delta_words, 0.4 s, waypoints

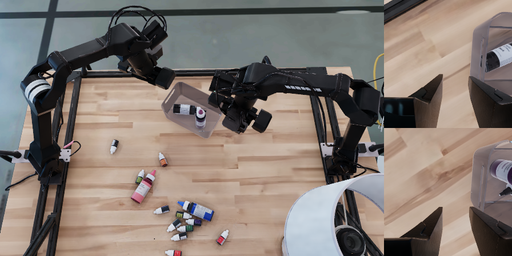R 128 888 435, -10 99 7, -86 -12 49, 24. L -135 890 567, 18 98 6, 87 -13 -48, 23. Camera 1023, -1 91 41, 100 1 0

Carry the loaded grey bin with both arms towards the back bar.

R right 2 up 2 near 2 tipaway 0 open 1 L left 2 up 3 away 1 tipaway 0 open 1
